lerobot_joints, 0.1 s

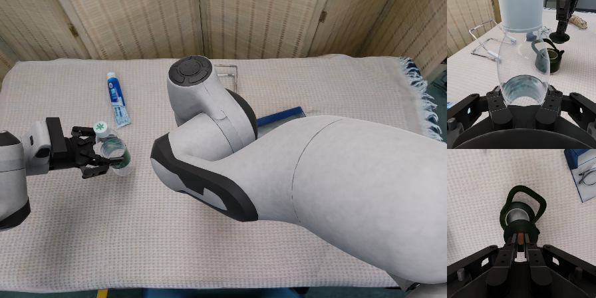R joints 3 17 29 -121 -11 136 0, 488 52 149, 0 1 -100, -9 -100 -1, 10. L joints 20 11 4 -138 -73 120 99, 494 285 143, 36 -74 -57, -90 -45 1, 57. Camera 191 -23 852, 41 4 -91, 5 -100 -2
{"right_j1.pos": 3.4, "right_j2.pos": 17.1, "right_j3.pos": 29.0, "right_j4.pos": -121.4, "right_j5.pos": -11.4, "right_j6.pos": 136.0, "right_j7.pos": -0.3, "right_grip.pos": 12, "left_j1.pos": 20.1, "left_j2.pos": 11.5, "left_j3.pos": 3.8, "left_j4.pos": -138.3, "left_j5.pos": -73.3, "left_j6.pos": 119.9, "left_j7.pos": 99.0, "left_grip.pos": 67}

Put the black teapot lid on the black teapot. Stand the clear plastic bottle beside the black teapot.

{"right_j1.pos": 4.1, "right_j2.pos": 18.0, "right_j3.pos": 28.8, "right_j4.pos": -120.1, "right_j5.pos": -12.2, "right_j6.pos": 135.4, "right_j7.pos": 0.7, "right_grip.pos": 1, "left_j1.pos": 21.2, "left_j2.pos": 12.5, "left_j3.pos": 3.8, "left_j4.pos": -138.6, "left_j5.pos": -75.1, "left_j6.pos": 117.5, "left_j7.pos": 101.8, "left_grip.pos": 19}
